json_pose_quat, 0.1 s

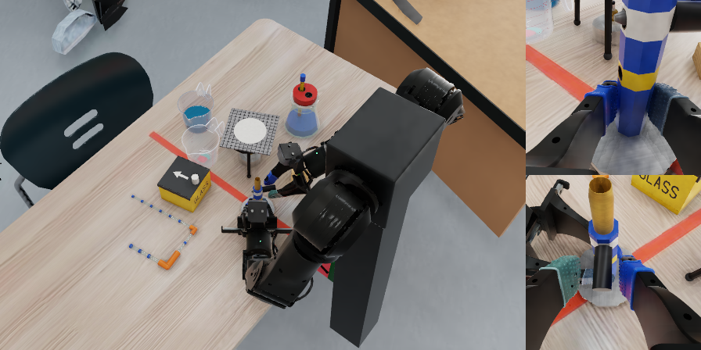R 243 -31 95, 49 68 -55, 81 -59 0, 29. L 263 -8 37, 61 -77 -19, -78 -62 0, 23. Camera -186 544 1206, 35 -44 -83, -78 -63 1
{"right": {"position": [0.243, -0.031, 0.095], "rotation": [0.215, -0.785, -0.401, -0.421], "gripper": 0.029}, "left": {"position": [0.263, -0.008, 0.037], "rotation": [0.278, 0.696, -0.334, 0.572], "gripper": 0.023}}

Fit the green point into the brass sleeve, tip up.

{"right": {"position": [0.223, -0.056, 0.097], "rotation": [0.211, -0.787, -0.391, -0.429], "gripper": 0.030}, "left": {"position": [0.263, -0.003, 0.031], "rotation": [0.269, 0.705, -0.337, 0.563], "gripper": 0.000}}
